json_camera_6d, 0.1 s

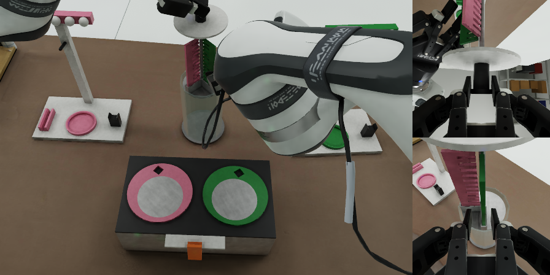R 21 -130 711, -53 -13 83, 76 -51 40, 28. L -10 -237 630, 80 24 56, -17 -79 58, 31. Camera 733, 1 -59 -81
{"right": {"position": [0.021, -0.130, 0.711], "rotation": [-0.376, -0.848, -0.375, 0.757, -0.514, 0.403], "gripper": 0.028}, "left": {"position": [-0.010, -0.237, 0.630], "rotation": [-0.580, 0.560, 0.591, -0.171, -0.793, 0.584], "gripper": 0.031}}

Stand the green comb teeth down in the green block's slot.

{"right": {"position": [0.016, -0.135, 0.721], "rotation": [-0.373, -0.844, -0.386, 0.762, -0.516, 0.391], "gripper": 0.000}, "left": {"position": [-0.010, -0.237, 0.630], "rotation": [-0.581, 0.560, 0.591, -0.171, -0.794, 0.584], "gripper": 0.000}}
